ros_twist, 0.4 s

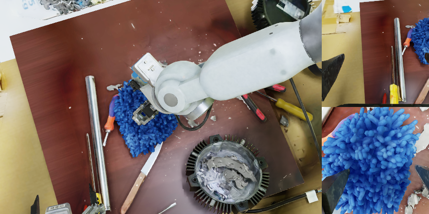R 451 -25 66, 25 12 -96, 41 -91 -1, 87. L 308 213 209, 82 -12 -57, -15 -99 -1, 101. Camera 121 82 1194, 27 -11 -96, -37 -93 0

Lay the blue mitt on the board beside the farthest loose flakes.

right_twist: {linear: {x: 0.008, y: 0.004, z: -0.029}, angular: {x: 0.00, y: 0.00, z: 0.00}}
right_gripper: {position: 0.084}
left_twist: {linear: {x: 0.000, y: 0.000, z: 0.000}, angular: {x: 0.00, y: 0.00, z: 0.00}}
left_gripper: {position: 0.101}
